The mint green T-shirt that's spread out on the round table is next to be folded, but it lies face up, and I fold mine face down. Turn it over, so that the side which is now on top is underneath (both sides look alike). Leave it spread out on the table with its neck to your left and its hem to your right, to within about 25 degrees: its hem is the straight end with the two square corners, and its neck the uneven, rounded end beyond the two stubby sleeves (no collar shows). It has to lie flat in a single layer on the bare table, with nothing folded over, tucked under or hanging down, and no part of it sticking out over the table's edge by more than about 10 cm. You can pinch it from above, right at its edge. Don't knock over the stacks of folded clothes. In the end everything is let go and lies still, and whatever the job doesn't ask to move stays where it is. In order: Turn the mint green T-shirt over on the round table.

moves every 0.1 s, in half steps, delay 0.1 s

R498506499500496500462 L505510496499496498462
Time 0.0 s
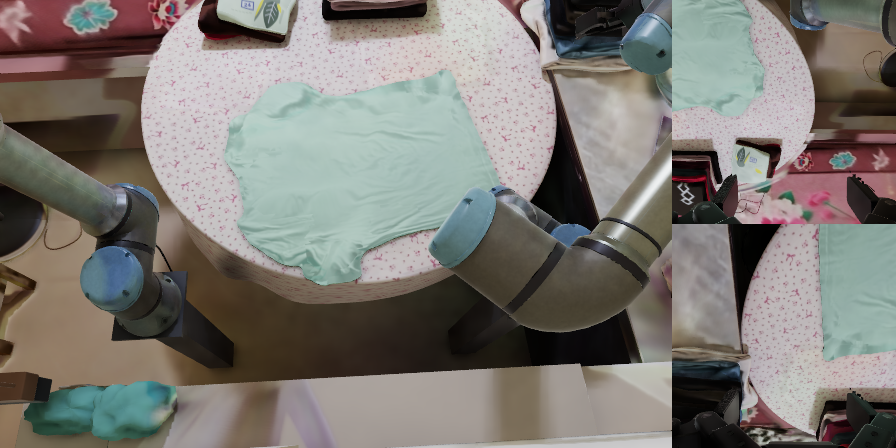C566 R627675431496588547400500492088 L404601389497588547400501492087

R498512499498494499462 L513520494499494498462
R497516497498490499463 L517526493497490497463
R497516497497490497479 L517526493498492499479
R497518497498490499500 L514526492497490497494
R496516499497492497500 L516528491499492498500
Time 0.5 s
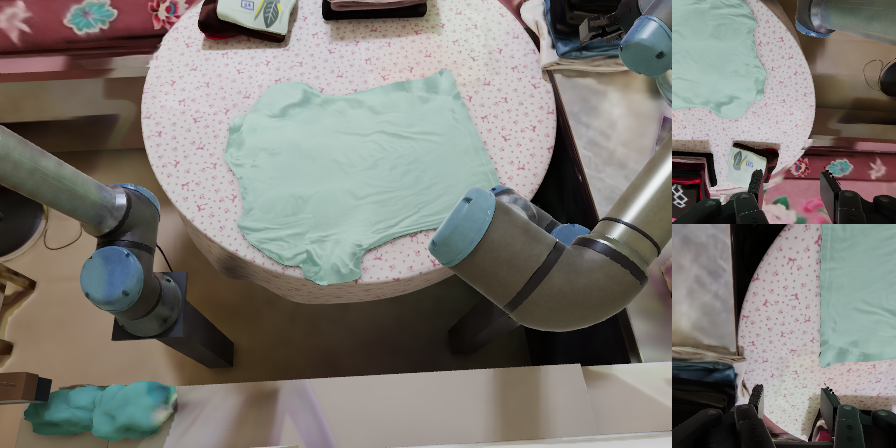C566 R626678431495589546401501486050 L407606388496589545401502487049

R498518499498492499500 L516528491499490496500
R498514499499492498500 L513522494499492498500
R497514497499492498500 L513520494497492497500
R497512497499492498500 L513522494498492499500
R497516497497492497500 L514526492497492497500
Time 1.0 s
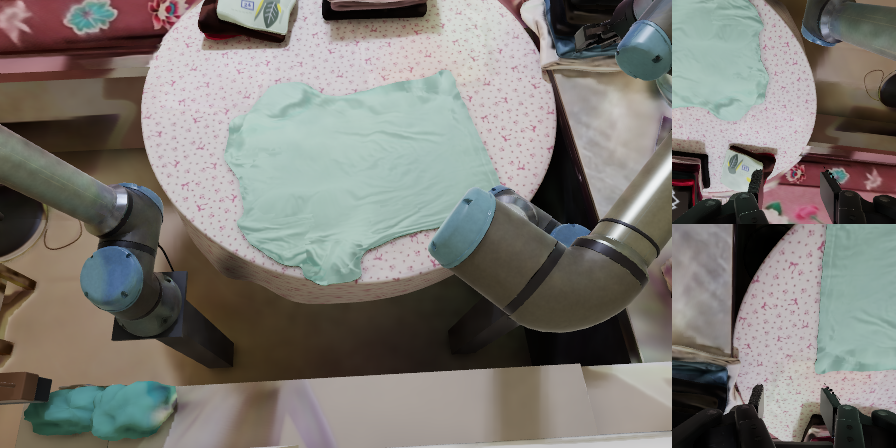C566 R625682430493589544402503479050 L410611387495590544402504480049

R497516497498490499500 L516526491499490498500
R495516497497490497500 L516526491499490496500
R497516497498490499500 L516528491499490498500
R497516497497492497500 L514528492497492497500
R499514498498492499500 L513522494498494499500
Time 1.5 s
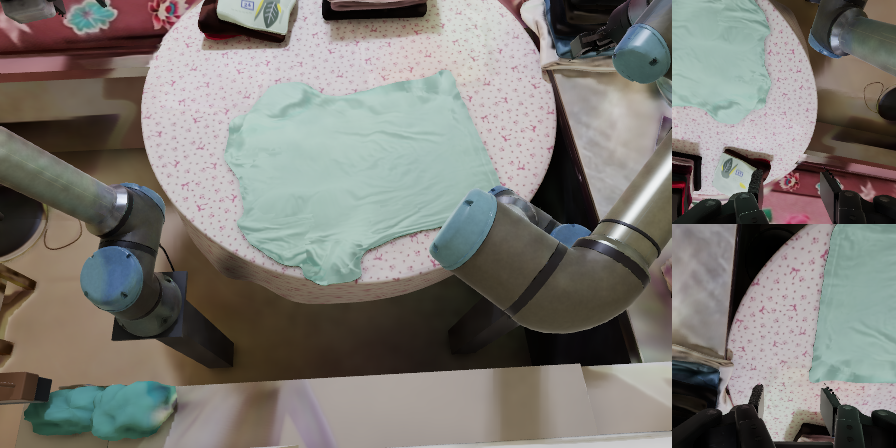C566 R624685429492591542404504472050 L414618385493590543404505473049

R498514499499492498500 L513520494497492497500
R497514497499492498500 L515522494499492498500
R496516495498492499500 L516526491499490496500
R497516497498492499500 L516526491499492498500
R497516497498490499500 L516526491497490497500
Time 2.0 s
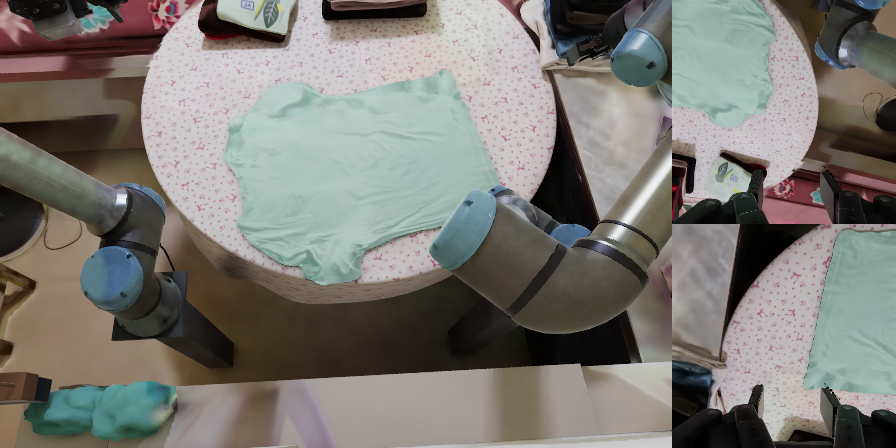C566 R624689428490591540406505466050 L417623383492591541406507467049

R497516497497490497500 L517528493498490499500
R497516497497490497500 L517528493497490497500
R497514497498492499500 L513522494499494498500
R497514497499492498500 L513520494499494496500
R497514497499492498500 L513522494499492498500
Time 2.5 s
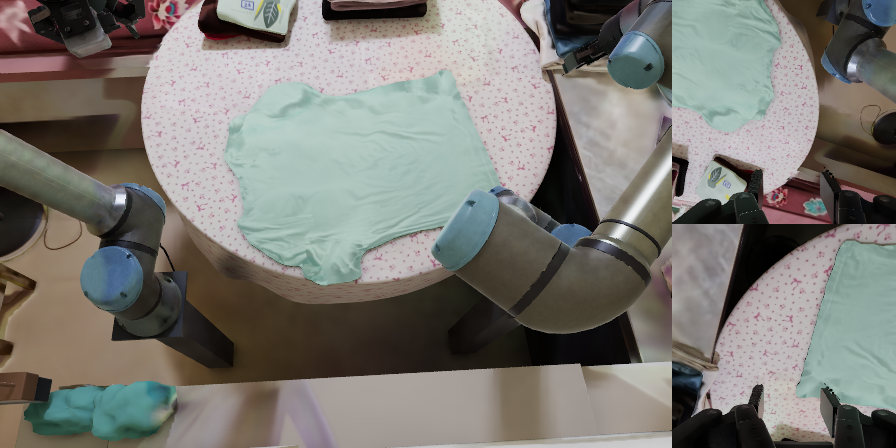C566 R623692428489592537409506459050 L421629381491592539408508460049

R497516497498492499500 L514526492497490497500
R496514495498492499500 L514526492498490499500
R496516495498490499500 L516526491497490497500
R496516495497490497500 L517528493499490498500
R497516497497490497500 L516528491499490496500
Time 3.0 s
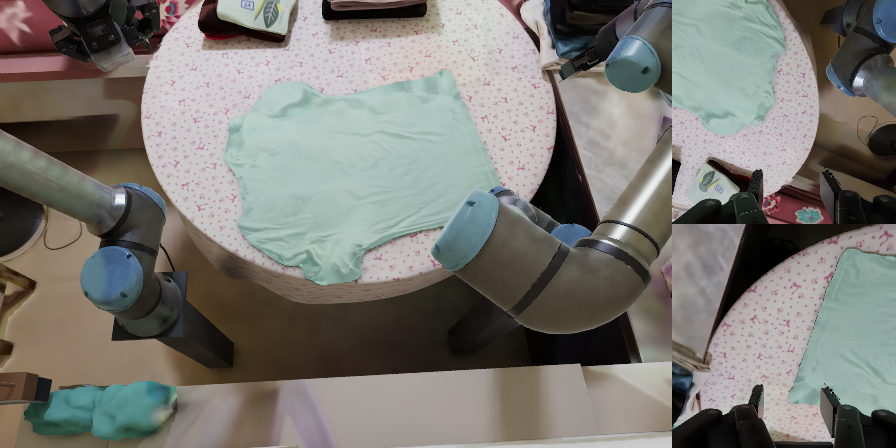C566 R622696426488593535412506453050 L424635380490592537412509454049

R497512497498492499500 L513522494499494498500
R499512496499492498500 L513520494497494497500
R498514494499492498500 L515522494498492499500
R496516495497492497500 L516526491497490497500
R496516495498492499500 L516526491499490498500
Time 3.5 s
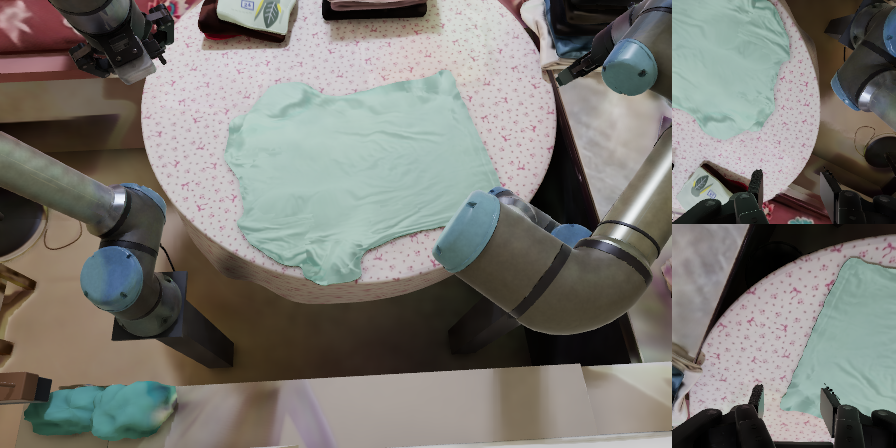C566 R621699425487594533416507447050 L428640378489593535415509448049

R497516497498490499500 L516528491499492496500
R498516494499490498500 L517528493499490498500
R496514495497490497500 L517528493497490497500
R496512495498494499500 L515520494498492499500
R497512497498492499500 L512520492498494499500
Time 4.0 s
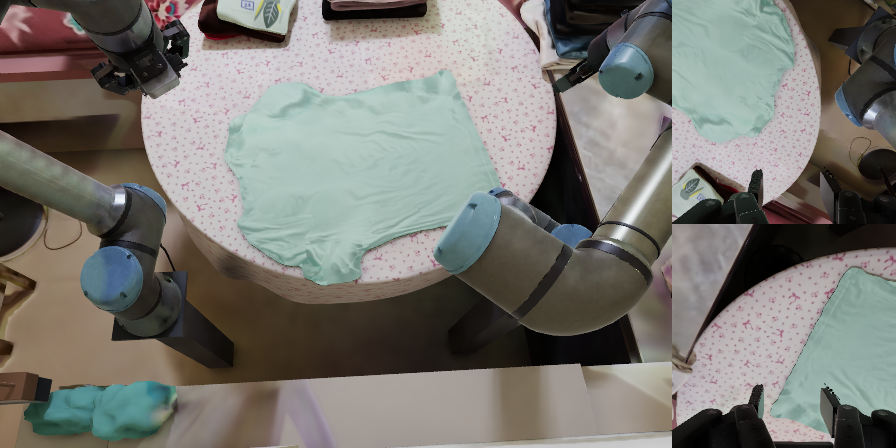C566 R621702424487594530420507441050 L431647377488594533419510442049

R499514496499492498500 L514522492499492498500
R496516495497490497500 L517528493499490496500
R496516495497492497500 L517528493499490496500
R496514495498490499500 L517526493497492497500
R498516494499490498500 L516526491498492499500
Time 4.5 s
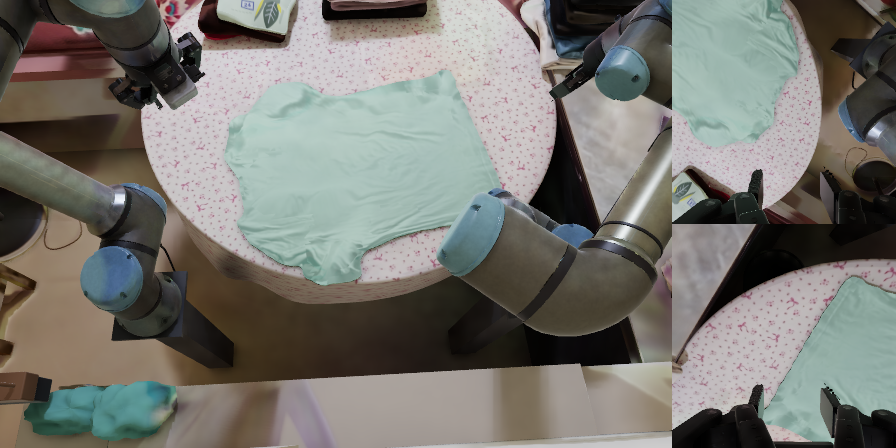C566 R620706423486595527424508435050 L435652375488594531424511436049

R498516494498490499500 L516526491498490499500
R496512495498494499500 L513522494499492498500
R496510495498492499500 L515522494499492498500
R496512495499492498500 L515524494499492498500
R498516494499490496500 L516528491497490497500
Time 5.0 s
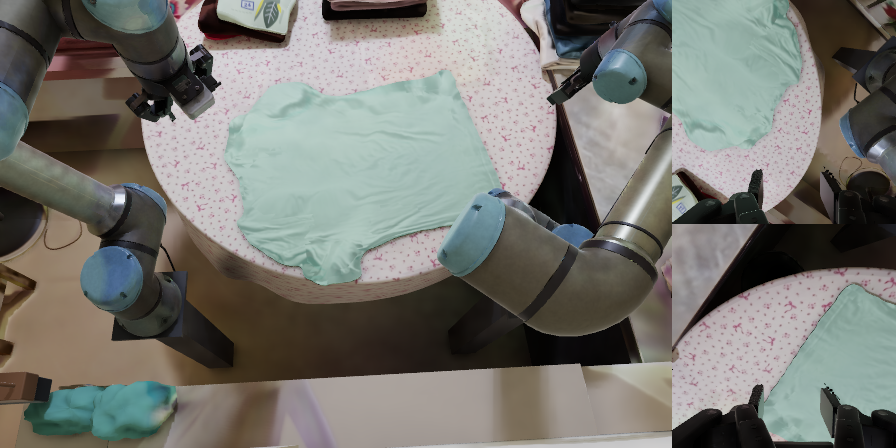C566 R619708422486596525428507431050 L438657374488595529428512432049

R498516494497492497500 L516528491497492497500
R496516493497490497500 L516526491497492497500
R496516493498490499500 L517526493499490498500
R496516493498490499500 L519526493499490498500
R499510496499494498500 L515522494499492498500
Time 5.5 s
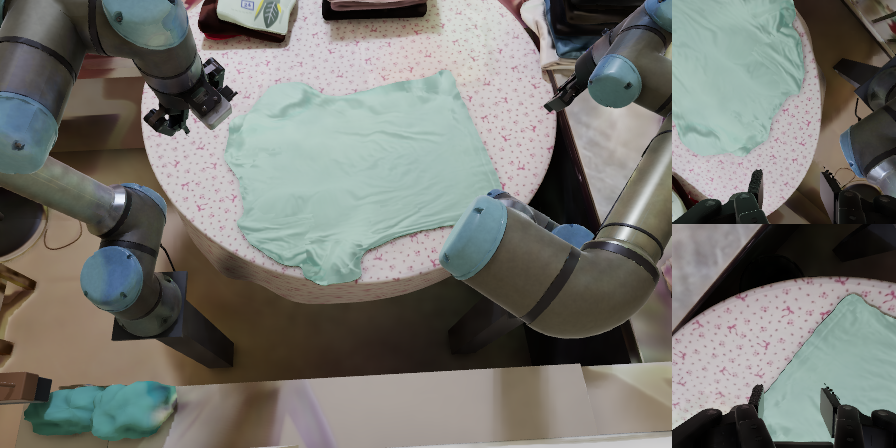C566 R618712420486596522434508425050 L442664372487596527434512426049

R499512496498494499500 L514522492498494499500
R498512494499492498500 L514524492498492499500
R496516493498490499500 L516528491498490499500
R496516493497490497500 L517528493499490496500
R498514494497490497500 L517528493499490496500
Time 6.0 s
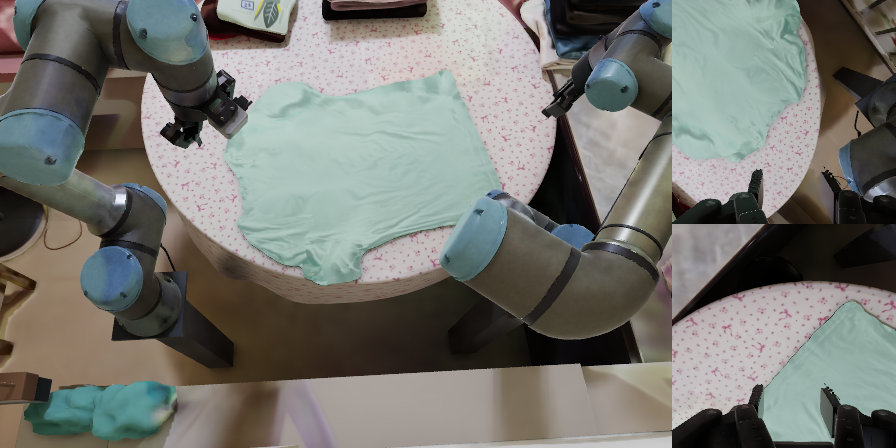C566 R618715419486597520439507421050 L445670370487596524439512422049

R498514494497490497500 L517526493497492497500
R498514492498490499500 L516526491498492499500
R496512495499492498500 L513522494498492499500
R498512494499492498500 L513522494499492498500
R498512494499492498500 L515524494499492498500
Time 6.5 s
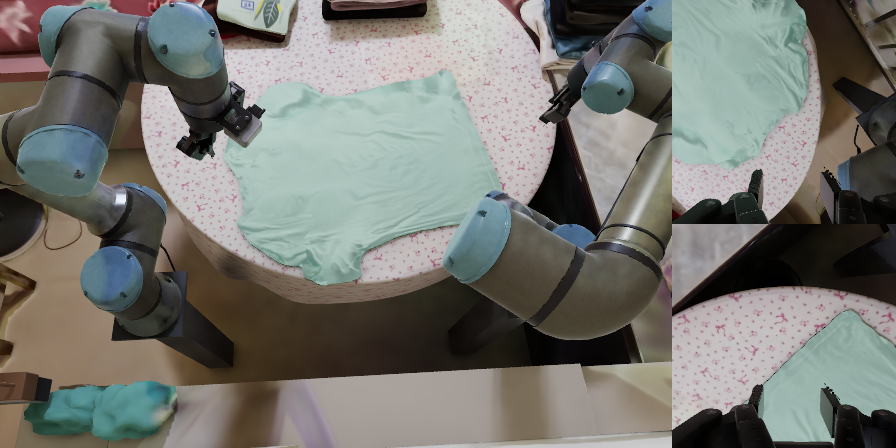C566 R617718417486598517445507417050 L449675368487597522445512418049

R498514492498492499500 L516528491499492498500
R496516493498492499500 L518528491497490497500
R496516493497490497500 L518526491497490497500
R498516492497490497500 L517526493498490499500
R498514492497490497500 L517526493499490498500
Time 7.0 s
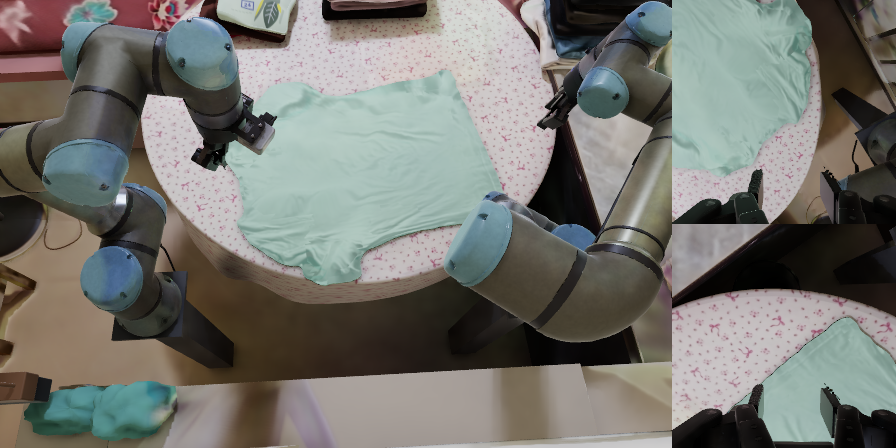C566 R616722416487598515451506413050 L452681366488597520451512414049

R499512496498494499500 L513522494499492498500
R497512497498492499500 L515522494499492498500
R498514494498492499500 L515524494498494499500
R498514492499490498500 L518528491497492497500
R498514492499490498500 L516528491497490497500
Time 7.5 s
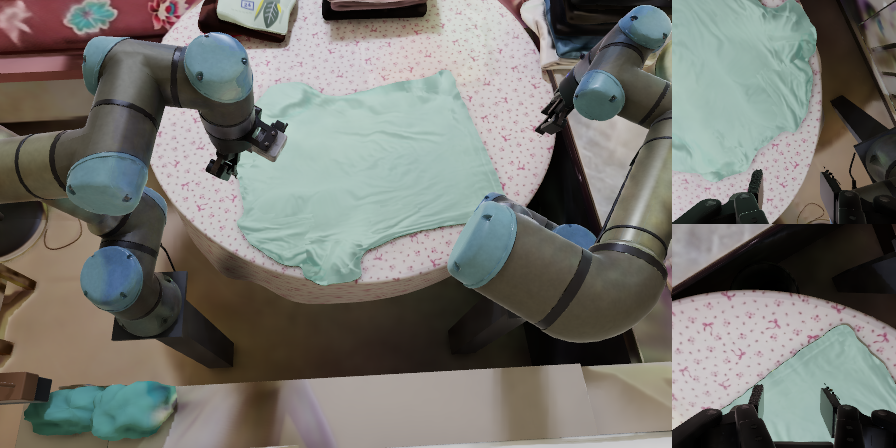C566 R616725414487598512457505410050 L456687365488598518457511411049

R498514492499490498500 L516528491498490499500
R498514492497490497500 L517528493498490499500
R498514492497492497500 L517528493499492498500
R496512495498494499500 L513520494499492498500
R498512494498494499500 L513520494499492498500
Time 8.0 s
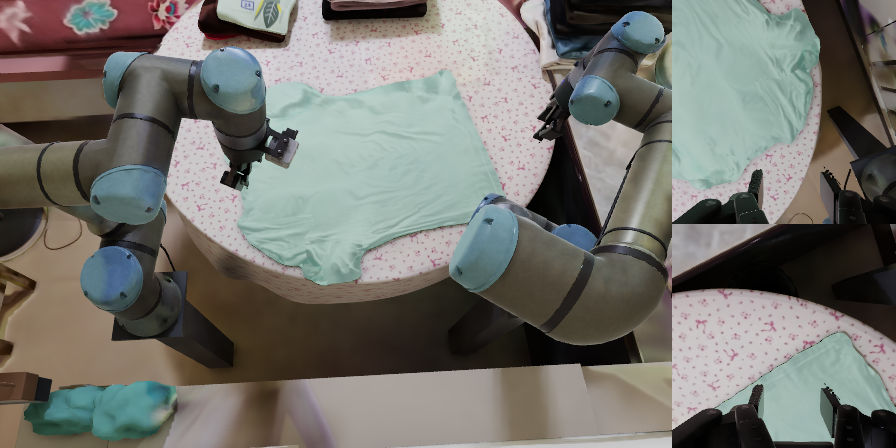C566 R615728412488599509464504407050 L460693363489598516463511408049

R496512495498492499500 L515522494497492497500
R498514492497490497500 L517528493497492497500
R498516492499490498500 L516528491498492499500
R498516492499490498500 L516528491499490498500
R498514492499490498500 L518528491499490498500
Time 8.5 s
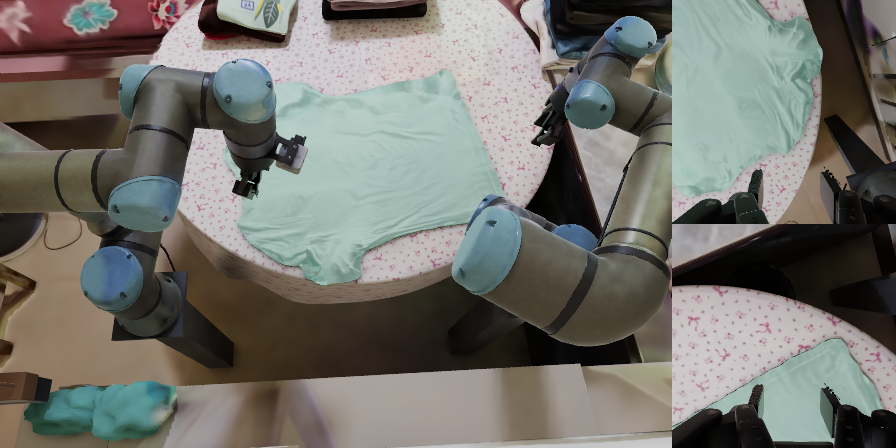C566 R615731411489599507470503405050 L463698362490599514469510405049

R496514493497490497500 L519528493497490497500
R498512494498492499500 L513522494498492499500
R498512494498492499500 L513522494498492499500
R498512492498492499500 L515524494499492498500
R495514491497492497500 L518528491499492496500
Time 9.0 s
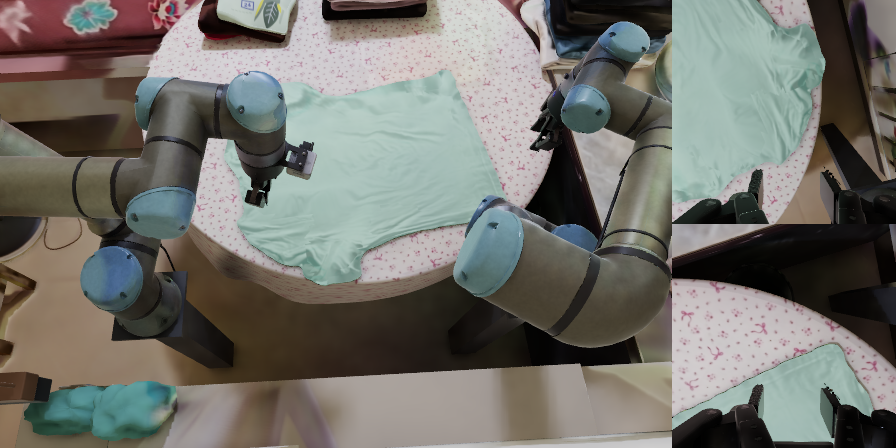C566 R614734409490599505477502403050 L466704360490599512477509403049

R498514492497492497500 L516526491499492496500
R498514492499490498500 L516526491498490499500
R498514492498490499500 L517528493498490499500
R498514492498490499500 L517528493498490499500
R498512494498492499500 L513522494499494498500
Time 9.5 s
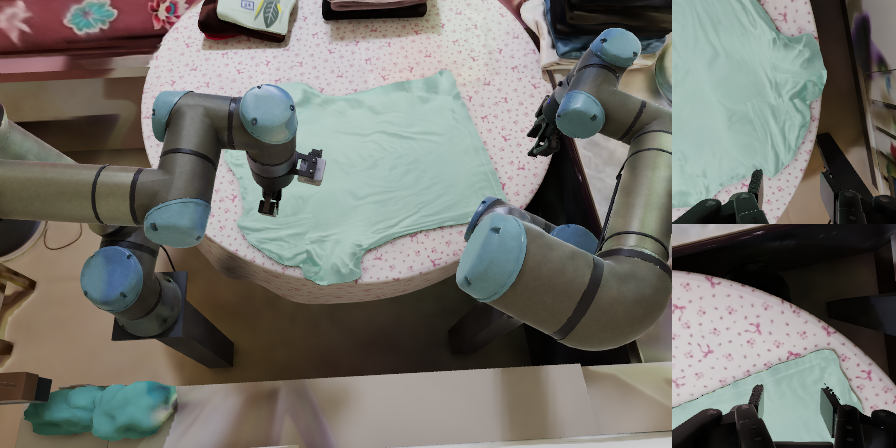C566 R613737407491600502484501401050 L470710358491599510484508402049

R498512494499492498500 L513522494499492498500
R498512492499492498500 L515524494499492498500
R498514492497492497500 L517528493497490497500
R498514492497490497500 L516528491497492497500
R496514493497490497500 L516528491497490497500
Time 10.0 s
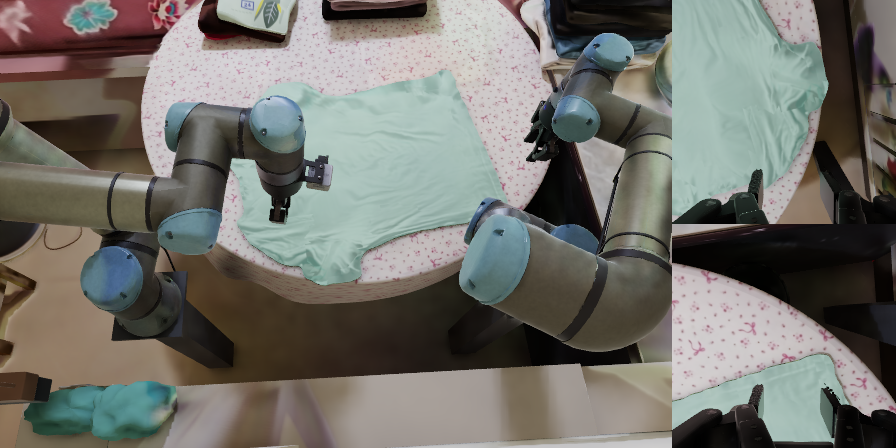C566 R613740405493600500491499400050 L474716357493599508490507401049

R497514490499490498500 L516528491498490499500
R497514490498492499500 L516526491498490499500
R498512494499492498500 L513522494499494498500
R498510494498492499500 L513522494499492498500
R498512492499492498500 L515524494499492498500
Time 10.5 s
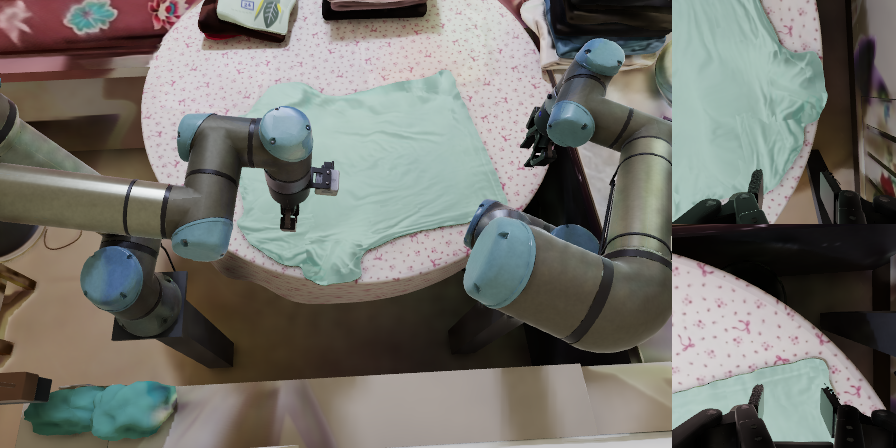C566 R612743404495600498498498400050 L477722355494600506497506400049

R497514490497492497500 L519528493498490499500
R498516492497490497500 L518528491498492499500
R498514492498490499500 L516528491498490499500
R498514492498490499500 L516526491499490496500
R496514493499492498500 L517528493499490496500
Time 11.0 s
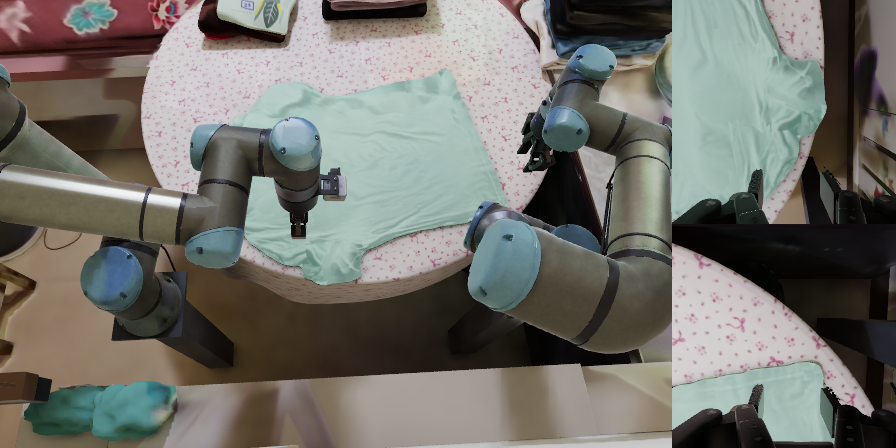C566 R612746402496600496504496400050 L480727353495600504504504400049

R498510494499492498500 L513522494499494498500
R498512492499492498500 L513522494498494499500
R498512492497492497500 L514522492498492499500
R498514492497492497500 L516528491498490499500
R498514492498490499500 L517528493499490498500
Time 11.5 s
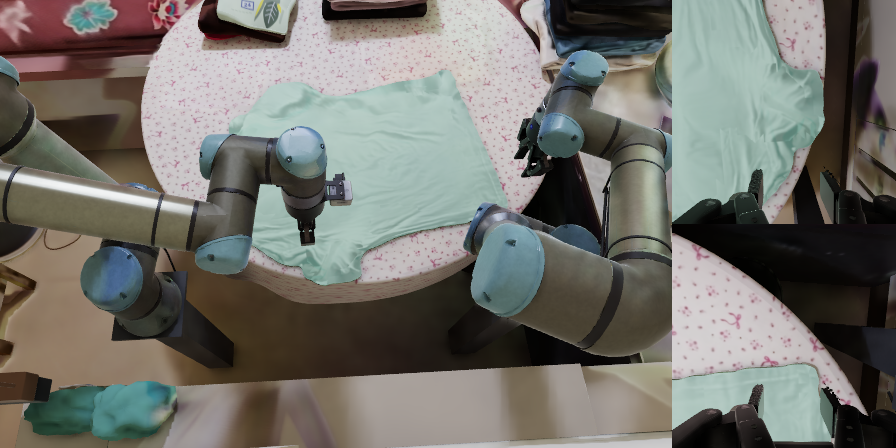C566 R611749400498600495511495401050 L484732352497600503510503401049

R498514492498490499500 L517528493499492496500
R497514490498490499500 L516528491497492497500
R498514492497492497500 L516528491498490499500
R498512494499492498500 L513522494498492499500
R496512495 L513522494
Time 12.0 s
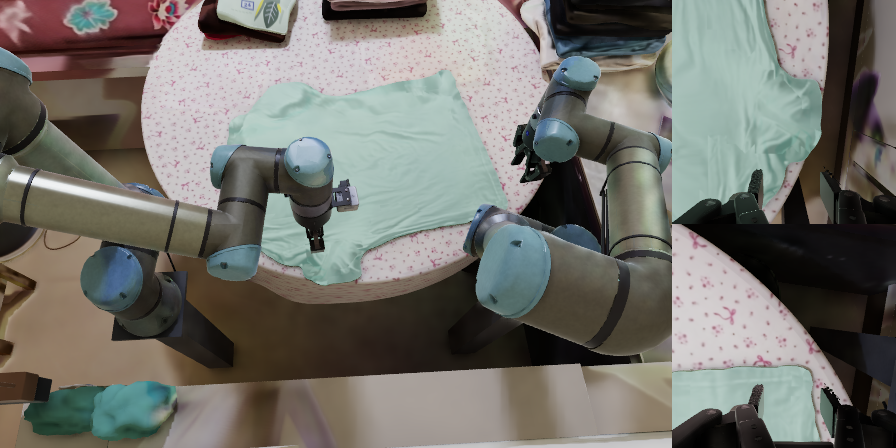C566 R610753398501600492518492402050 L488739350499600501518501402049

R498512492500496500500 L515524494499498498500
R498514492 L516528491
R498514492499496498500 L516528491500496500500
R498514492 L516528491
R496514493 L517528493500496500500
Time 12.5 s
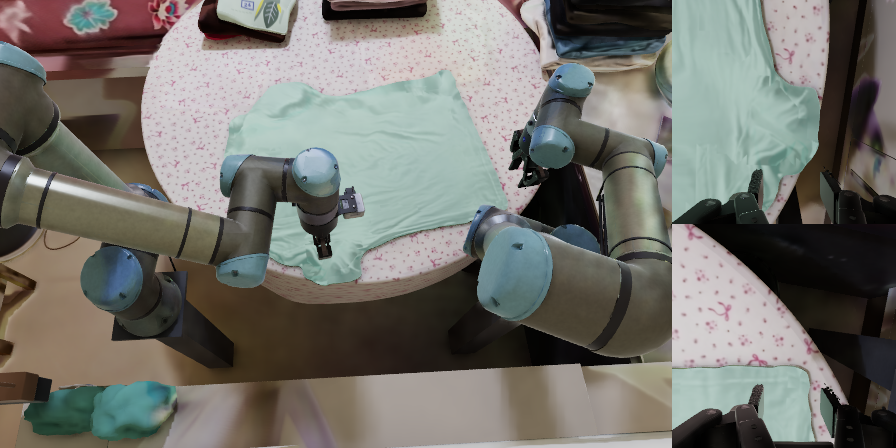C566 R610755396501600492521492402050 L491744348500600501520501402049

R498514492498498501500 L517528493
R498510494 L513522494
R498510492 L513522494
R498512492 L515522494
R498514492 L516528491
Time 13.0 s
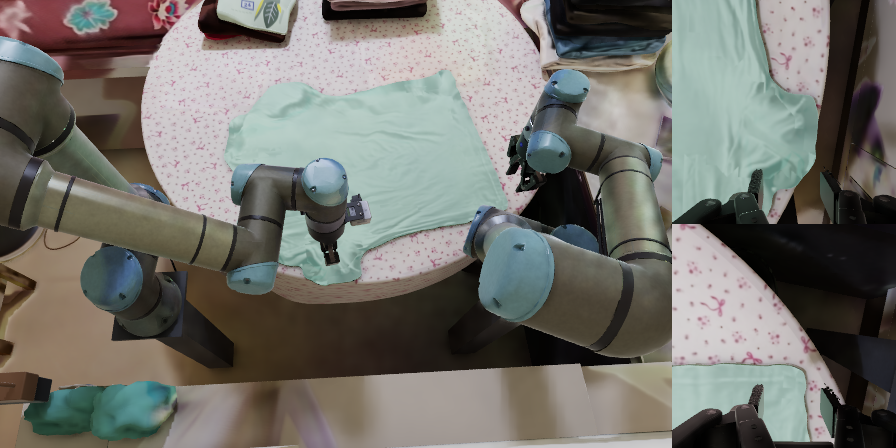C566 R609758395502600491522491403050 L494750347500600501522501402049

R498514492 L516528491
R498514492 L516528491
R498514492 L517528493
R498514494 L517526493
R498510494 L513522494
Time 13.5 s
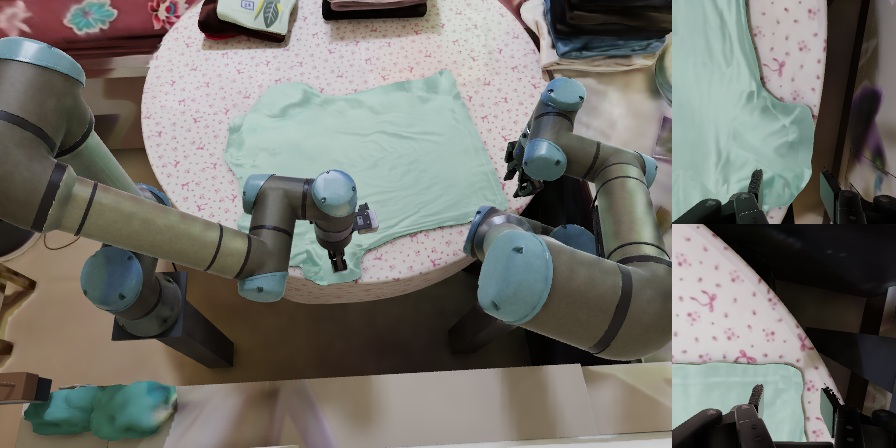C566 R608762392502600491522491403050 L499757345500600501522501402049

R498510494 L511520495
R499508496 L511518495
R499510496 L511518495
R499508496 L511516495
R499508496 L511514495
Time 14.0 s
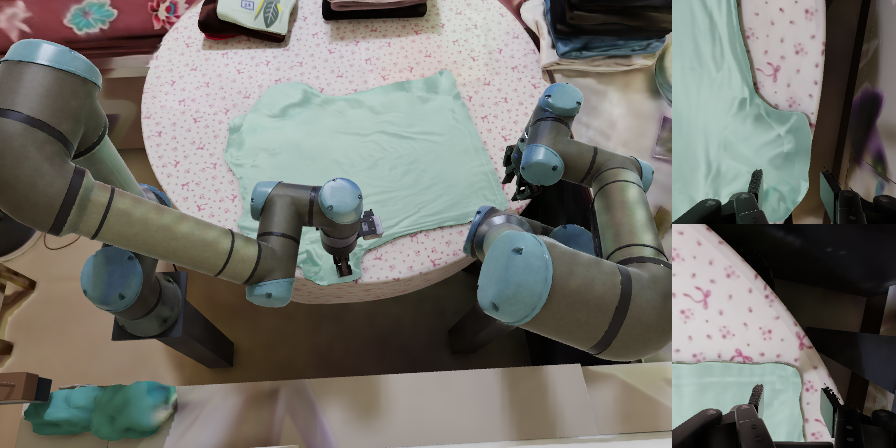C566 R608764391502600491522491403050 L501761344499600501522501402049

R499506498 L509512495
R499506498 L509512495
R499506496 L507510496
R499506496 L508510498
R499504498 L508508498
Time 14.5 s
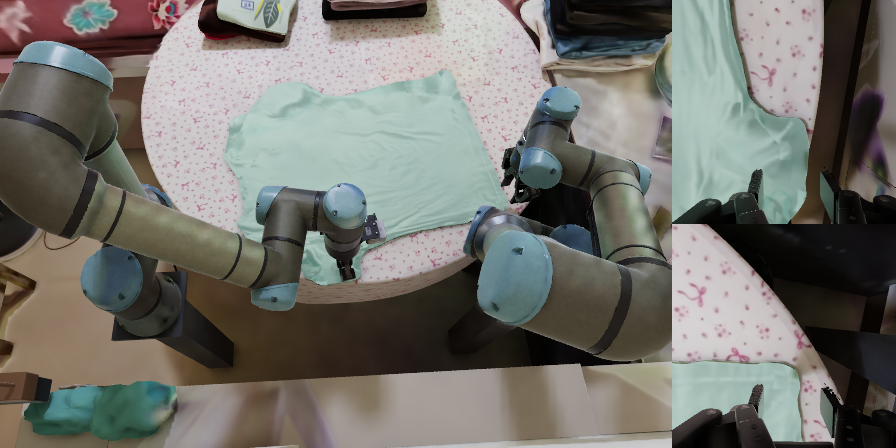C566 R607766390502600491522491403050 L503764343499600501522501402049

R500504500 L508508498
R499504498 L505506496
R499504498 L505506496
R499502498 L506506498
R500502500 L504506499
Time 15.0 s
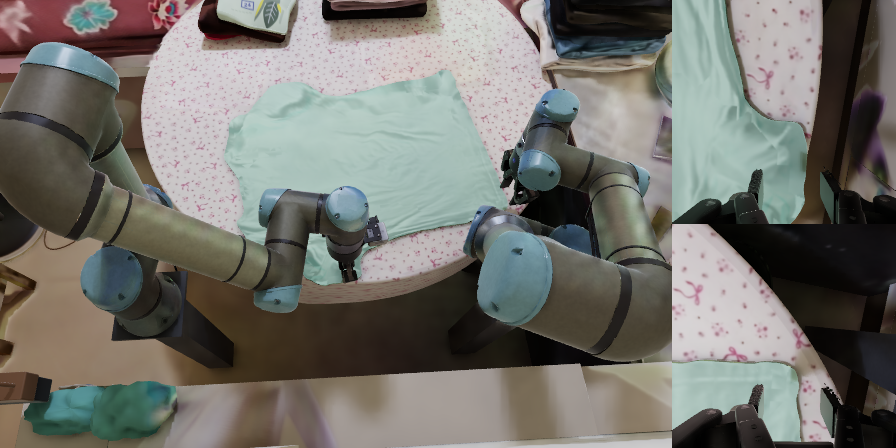C566 R607767390502600491522491403050 L504766343499600501522501402049

R499504498 L504504499
L504504499
L504504499
R500502500 L506504498
L505504496
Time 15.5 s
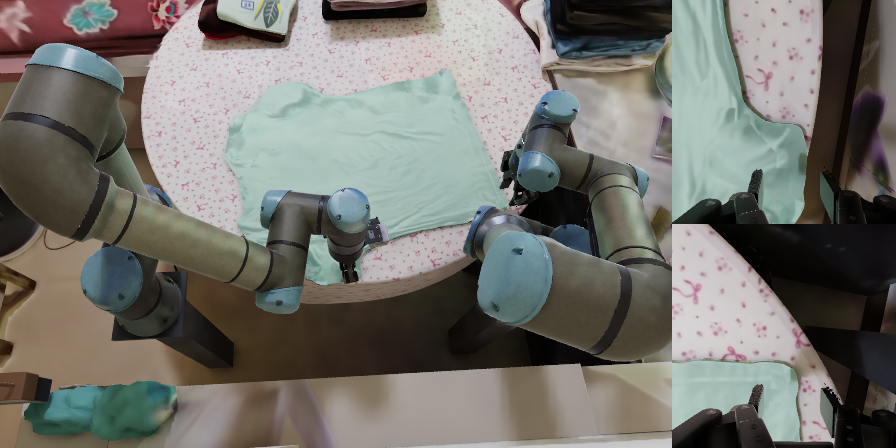C566 R607767390502600491522491403050 L504767342499600501522501402049

R499504498 L505504496
L504504499
L504504499
R500502500 L504504499
L504502499
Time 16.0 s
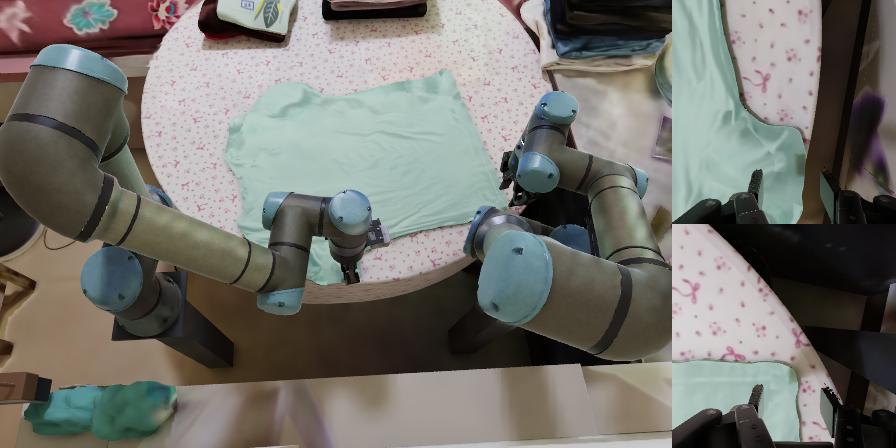C566 R607768390502600491522491403050 L505768342499600501522501402049

hold
hold
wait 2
R497510497 L497510497498498499500
R496518495 L495518495
R496522495 L490524494
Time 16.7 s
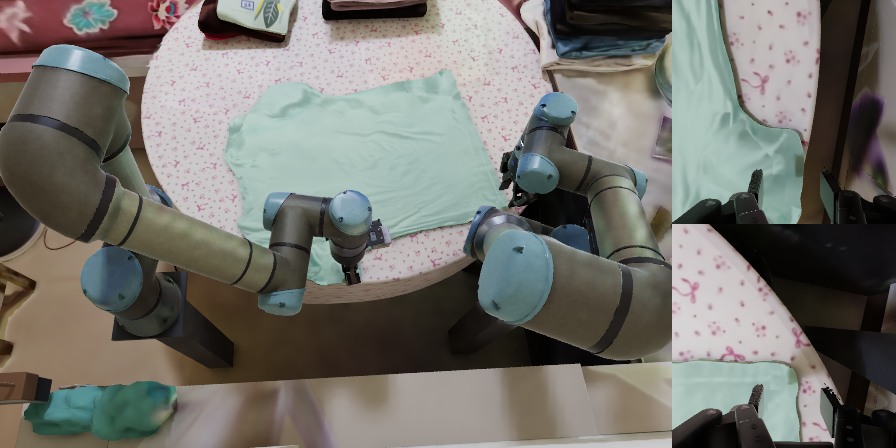C566 R607769389502600491522491403050 L505769342500600500523500403049

R497518497 L491520496
R497516497501498498500 L490518494
R497516497 L493516496
R498514499 L493514496
R498512499 L495514497
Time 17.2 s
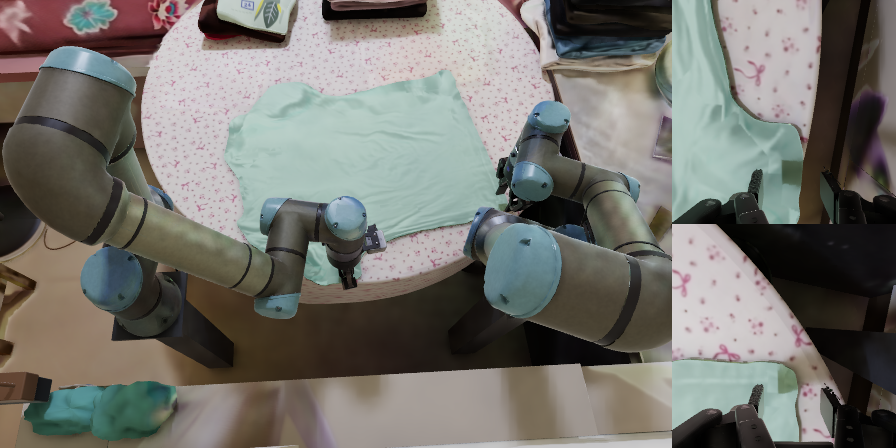C566 R606773388503600492523491403050 L504773340500600500523499403049

R499510498 L495512497
R499510498 L496512499
R500510500 L496512499
R498510501 L496512499
R499510498 L498510499
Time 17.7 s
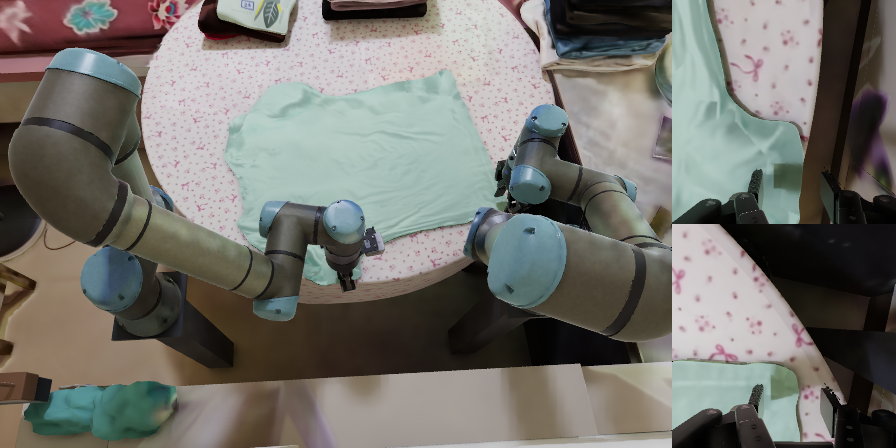C566 R606775388503600492523491403050 L503775340500600500523499403049

R499508498 L498508499
R500506500 L498508501
R498506501 L496508501
R498506501 L496506501
R500506500 L496506499
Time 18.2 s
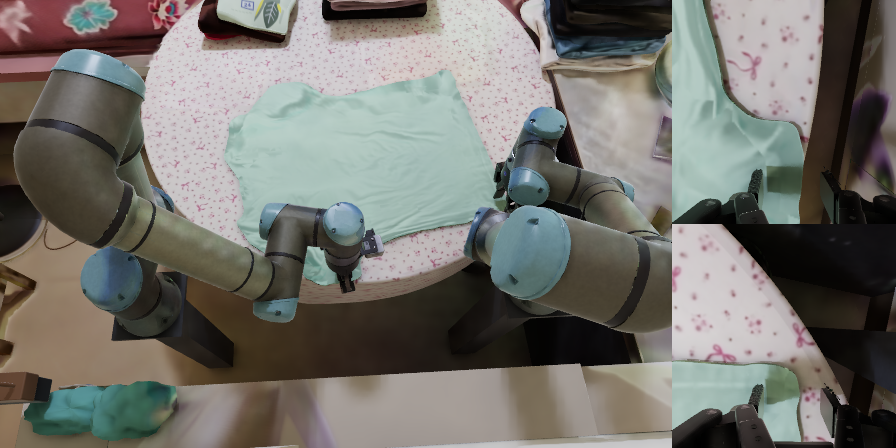C566 R606777388503600492523491403050 L503777340500600500523499403049

R500504500 L498506499
R499506498 L498508499
R500506500 L498506501
R500506500 L496506501
R500504500 L496506501
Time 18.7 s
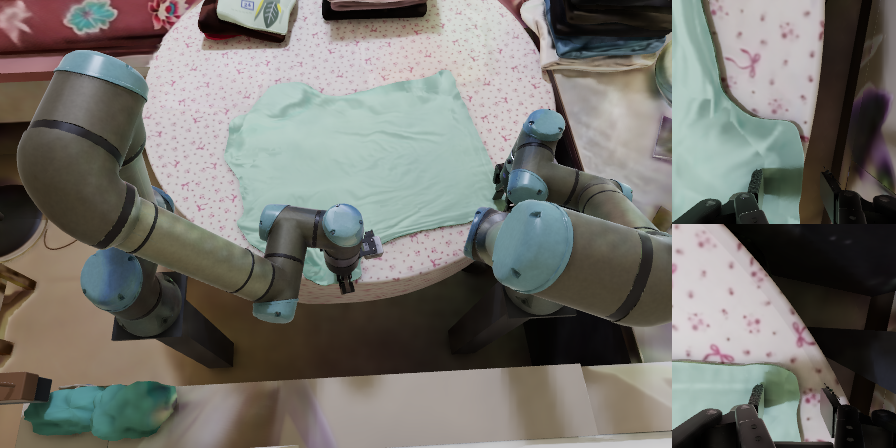C566 R606778388503600492523491403050 L503778340500600500523499403049

R499504498 L496508499
R500506500 L498506499
R500504500 L498506499
hold
hold
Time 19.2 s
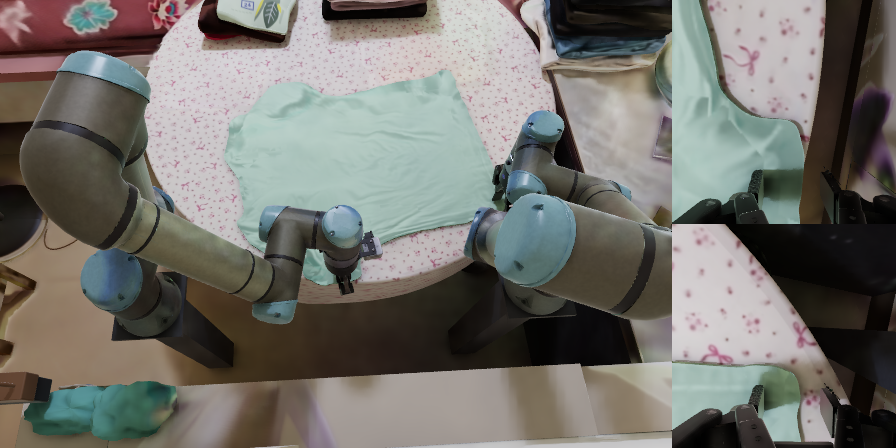C566 R606779388503600492523491403050 L502779339500600500523499403049

R498500501500500500460 L498500501500500500460
R498500501500500500460 L498500501500500500460
R500500500500500500460 L500500500500500500460
R500500500500500500467 L500500500500500500466
R500500500500500500483 L499502502500500500482
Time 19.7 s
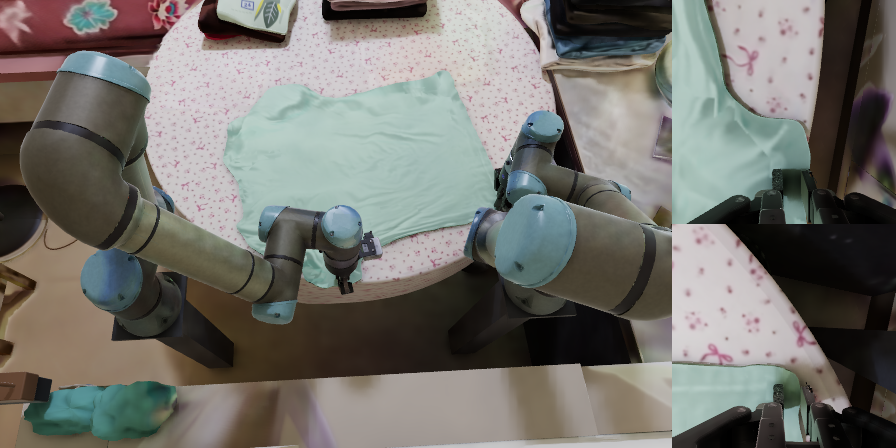C566 R605779387503600492523491403014 L502779339501600499523499403014

R500500500500500500489 L497502503500500500490
R501500502500500500489 L499502502500500500490
R501500502500500500489 L498500501500500500490
hold
hold
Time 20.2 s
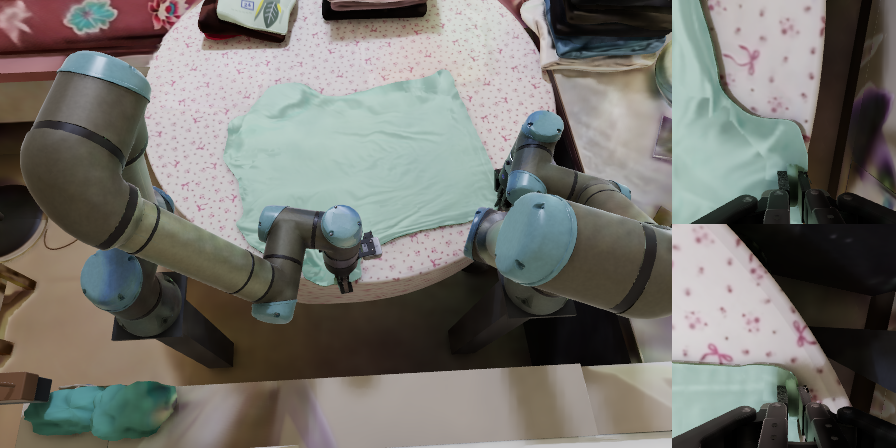C566 R605779387503600491523491403011 L502779340501600499523499403009

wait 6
R498490501498500501490 L499488502
R497482503496500501490 L495476505498498499490
R495476504494498500490 L493468506
R495476504494498500490 L493468506
R494476502494498500490 L493468506498498499490
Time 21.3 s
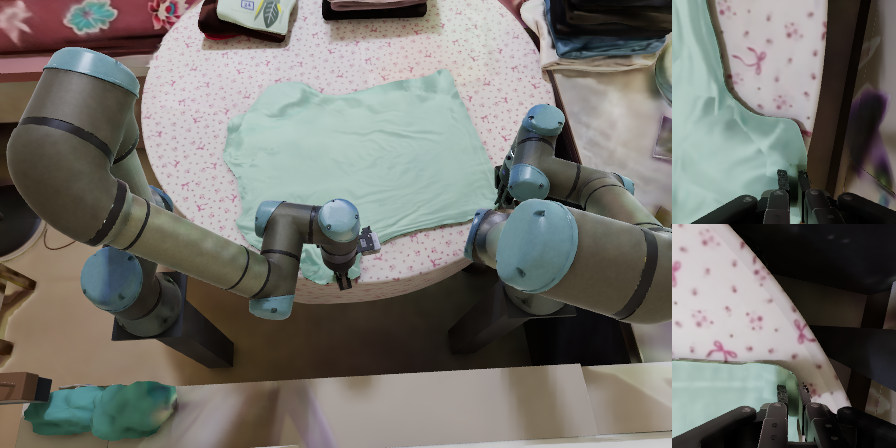C566 R605776388503599489524489404011 L501776340501600498524498403009

R495476504494498500490 L496466507
R495482504 L497474505
R494482502496498499490 L497474505498498499490
R494480500496498501490 L497472505
R494474502494498502490 L495466505497498497490
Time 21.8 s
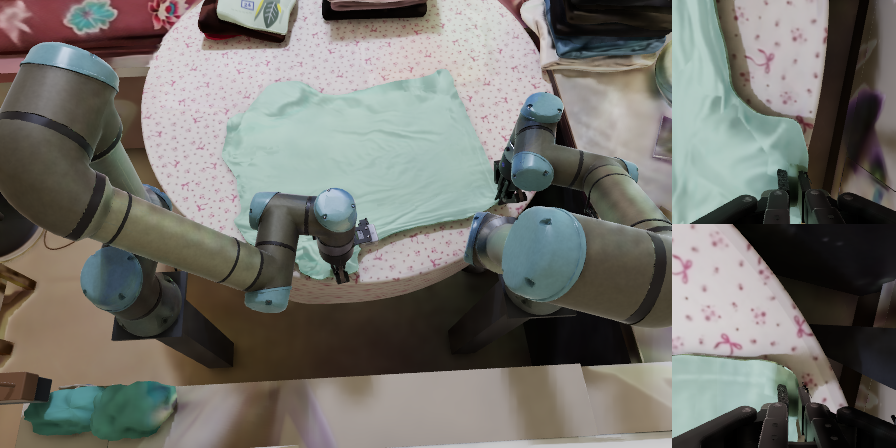C566 R603771389503599485525485404011 L500769342502600497525497403010

R494476502494498502490 L495466505497498497490
R494476502494498500490 L495466505
R494478502494498500490 L495466505497498497490
R496482501 L497474503
R496482501496498501490 L497472503
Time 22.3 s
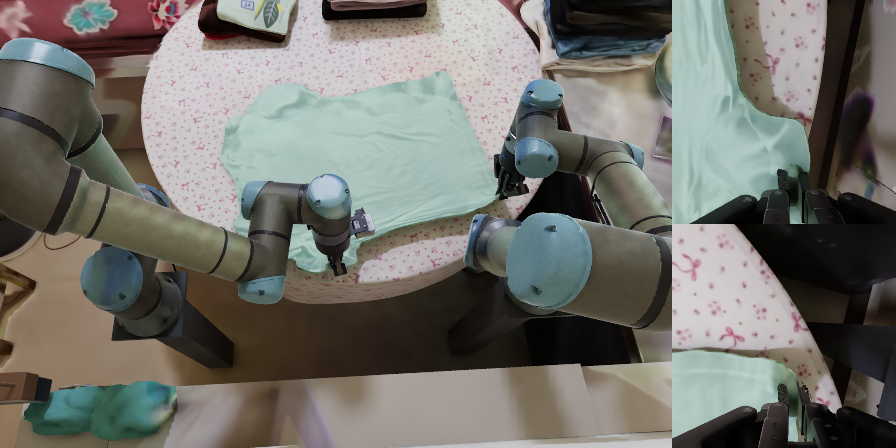C566 R602766389503598481526481405010 L499763343503600495526495404010

R494480502 L495472504498498499490
R495474504496498499490 L495466505
R494476502 L495468505497498497490
R494476502496498499490 L495466505
R494476500 L495466505497498497490
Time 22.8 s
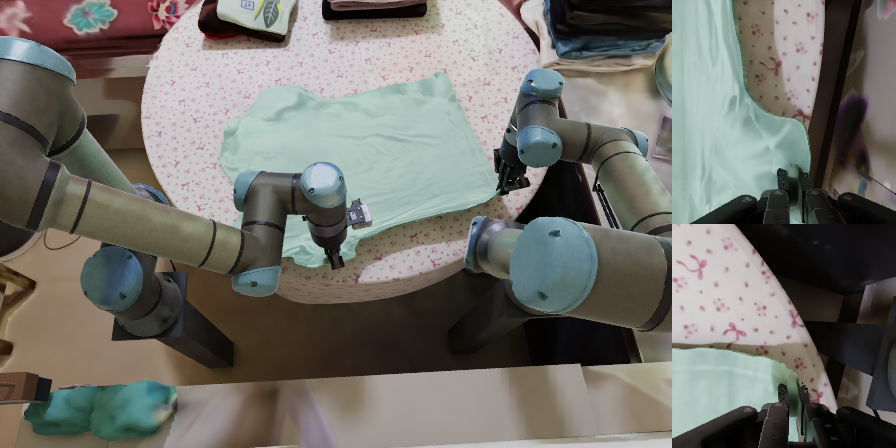C566 R601761390503598478527478406010 L497756344505600494528492404010

R494480502 L497472503
R496482501498498501490 L497474503
R494480502 L497472503497500497490
R494476500 L497466505
R494476500 L497464503497498497490
